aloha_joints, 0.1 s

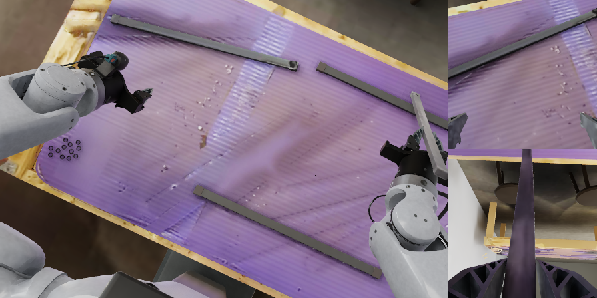R joints -70 -39 25 -89 -114 8 35, 485 -254 284, 86 -1 -51, 1 100 -1, 20. L joints 98 -26 -53 -99 -62 20 12, 351 303 236, 54 -14 -83, -26 -96 -1, 83. Camera 130 -3 1247, 17 8 -98, 43 -90 0
[1.709, -0.447, -0.926, -1.729, -1.077, 0.344, 0.211, 1.00, -1.230, -0.677, 0.437, -1.554, -1.985, 0.141, 0.603, 0.24]

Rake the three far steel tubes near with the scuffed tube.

[1.709, -0.447, -0.926, -1.729, -1.077, 0.344, 0.211, 1.00, -1.233, -0.693, 0.433, -1.526, -1.990, 0.151, 0.593, 0.00]
